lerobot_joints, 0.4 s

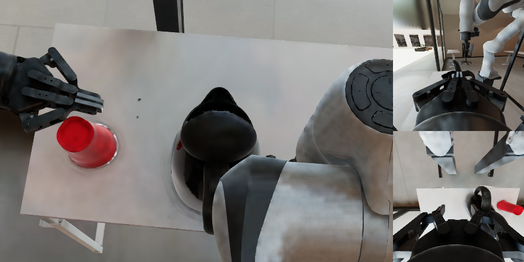R joints -12 -46 30 -156 23 112 136, 306 -140 296, 0 0 -100, 2 100 0, 70. L joints 18 7 5 -135 -60 77 102, 401 167 300, -15 -98 -14, -99 15 0, 1. Camera 133 -3 1019, 32 3 -95, 8 -100 0
{"right_j1.pos": -12.3, "right_j2.pos": -46.4, "right_j3.pos": 29.7, "right_j4.pos": -156.0, "right_j5.pos": 22.5, "right_j6.pos": 112.0, "right_j7.pos": 136.3, "right_grip.pos": 82, "left_j1.pos": 17.6, "left_j2.pos": 6.6, "left_j3.pos": 5.2, "left_j4.pos": -134.7, "left_j5.pos": -60.4, "left_j6.pos": 77.3, "left_j7.pos": 102.1, "left_grip.pos": 1}

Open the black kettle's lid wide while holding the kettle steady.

{"done": true}
